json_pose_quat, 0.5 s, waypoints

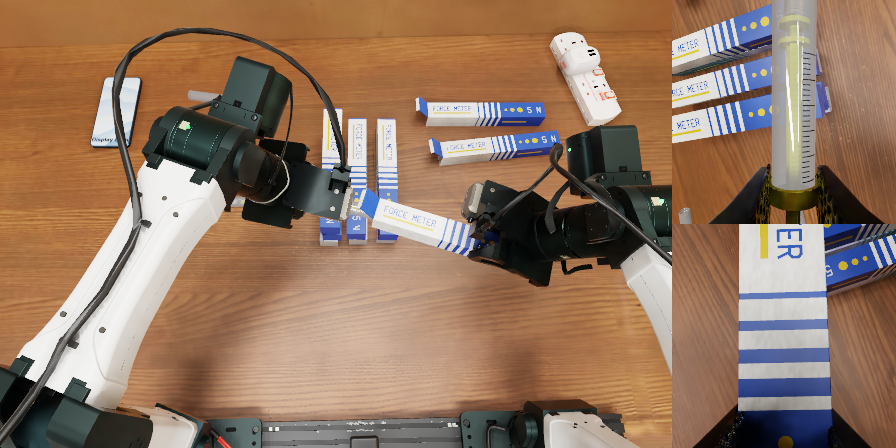R 249 -167 191, 18 49 -85, 94 -34 0, 32. L 320 70 208, 16 -36 -92, -93 25 -27, 21. Camera 68 26 801, 34 0 -94, -3 -100 -1
{"right": {"position": [0.249, -0.167, 0.191], "rotation": [0.155, -0.788, -0.554, -0.220], "gripper": 0.032}, "left": {"position": [0.320, 0.070, 0.208], "rotation": [0.041, 0.579, -0.790, 0.198], "gripper": 0.021}}

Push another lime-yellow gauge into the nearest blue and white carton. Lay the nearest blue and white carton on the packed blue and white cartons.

{"right": {"position": [0.249, -0.166, 0.192], "rotation": [0.158, -0.787, -0.554, -0.222], "gripper": 0.030}, "left": {"position": [0.313, 0.020, 0.191], "rotation": [0.105, 0.539, -0.807, 0.220], "gripper": 0.018}}
